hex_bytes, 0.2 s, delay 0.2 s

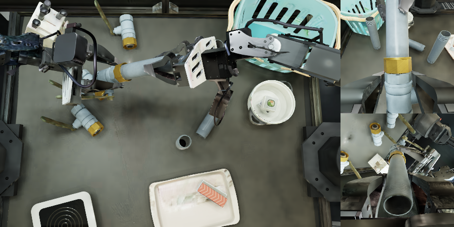R -24 494 171, -86 51 2, -42 -67 -61, 33. L -102 553 168, 85 53 -2, -3 0 -100, 37. Camera 734, 2 99 15, 100 -2 0

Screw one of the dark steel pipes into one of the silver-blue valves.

7FD8058027FF80380917D7EA7FA806800800800FFF
